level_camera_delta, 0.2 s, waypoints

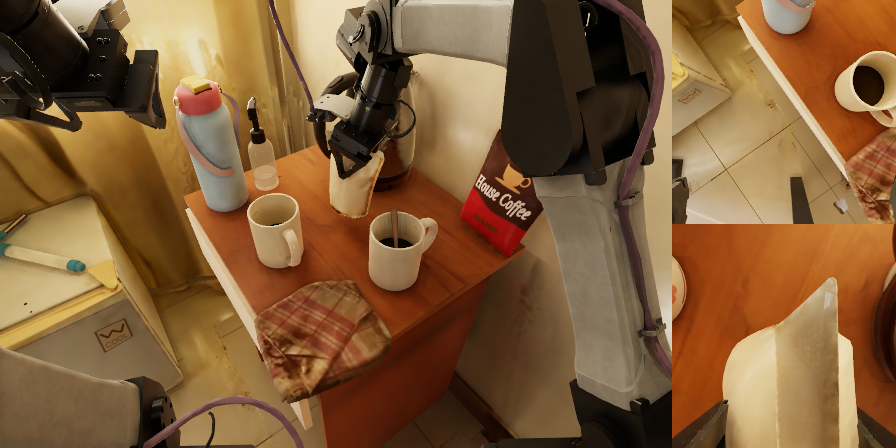R 14 384 542, -28 95 15, 50 1 86, 46. L -242 202 378, 1 88 47, 100 0 -1, 89. Camera 510, -2 69 72, 100 3 0

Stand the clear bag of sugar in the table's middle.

R478497508504493505494 L500500500500500500501
